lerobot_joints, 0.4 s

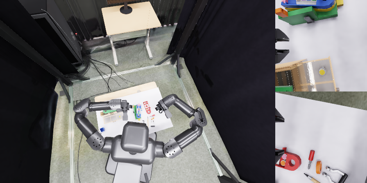R joints -83 -57 92 -107 45 -71 50, 369 -225 154, 8 6 -99, -58 81 0, 49. L joints -78 52 -97 -129 -21 -2 -83, 333 118 155, 9 2 -100, -15 99 0, 15. Camera 66 -6 1294, 38 2 -92, 8 -100 2
{"right_j1.pos": -83.0, "right_j2.pos": -56.8, "right_j3.pos": 91.9, "right_j4.pos": -106.5, "right_j5.pos": 44.6, "right_j6.pos": -71.3, "right_j7.pos": 49.6, "right_grip.pos": 47, "left_j1.pos": -78.2, "left_j2.pos": 51.8, "left_j3.pos": -97.1, "left_j4.pos": -129.4, "left_j5.pos": -21.1, "left_j6.pos": -1.7, "left_j7.pos": -82.9, "left_grip.pos": 14}

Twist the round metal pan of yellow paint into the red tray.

{"right_j1.pos": -83.1, "right_j2.pos": -56.8, "right_j3.pos": 92.0, "right_j4.pos": -106.5, "right_j5.pos": 44.6, "right_j6.pos": -71.3, "right_j7.pos": 49.6, "right_grip.pos": 47, "left_j1.pos": -77.9, "left_j2.pos": 57.1, "left_j3.pos": -97.6, "left_j4.pos": -133.2, "left_j5.pos": -21.3, "left_j6.pos": -2.6, "left_j7.pos": -82.5, "left_grip.pos": 15}
